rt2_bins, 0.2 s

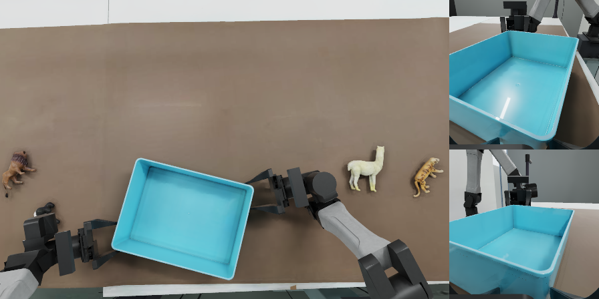R 393 -47 52, -20 98 2, 98 20 1, 63. L 296 297 54, 18 -95 -25, -98 -18 0, 62. Camera 409 8 865, 14 1 -99, -2 -100 -1

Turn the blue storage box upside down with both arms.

0 131 123 142 127 130 125 68 127 128 143 129 132 129 66
